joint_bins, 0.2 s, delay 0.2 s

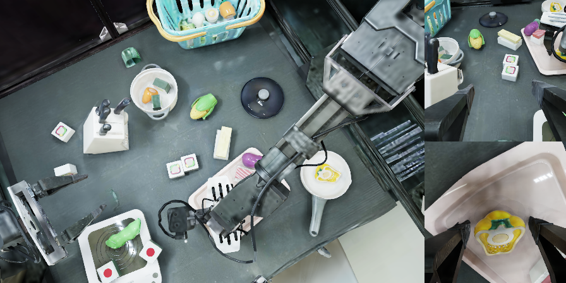R joints 16 30 0 -1 59 38, -134 -33 15, 1 -1 -100, 93 -36 1, 60. L joints -1 -38 79 -15 -26 14, 26 176 164, 9 -95 -29, -100 -8 -4, 60. Camera -112 -10 700, 21 -11 -97, -49 -87 0

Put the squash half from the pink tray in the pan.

128 128 128 129 128 127 79 128 128 128 128 128 128 255
